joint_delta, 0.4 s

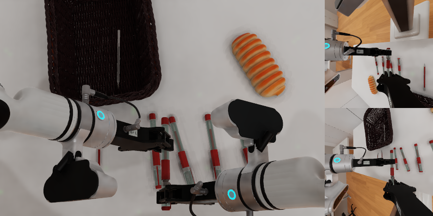R joints 23 100 -117 -114 63 76 55, 212 1 139, -1 61 -80, 1 -80 -61, 13. L joints -49 -80 -42 -93 87 -47 131, 297 10 137, 1 -61 -79, -4 79 -61, 12. Camera 150 -2 848, 28 2 -96, 2 -100 -1

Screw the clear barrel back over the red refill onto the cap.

R611527480488443593633487 L387493533493555441351488
